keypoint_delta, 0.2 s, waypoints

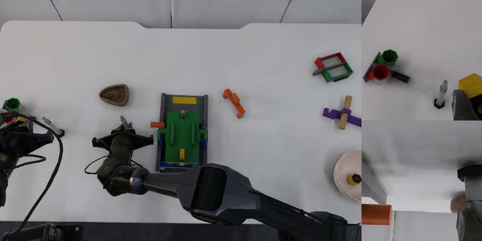R -158 809 311, -1 61 79, -100 3 -3, 13. L -353 604 237, -15 60 79, 98 -1 20, 25. Camera 858, 0 92 38, 100 0 0

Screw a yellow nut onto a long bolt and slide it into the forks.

R498503501483499501510498502 L500500500476501495525500505
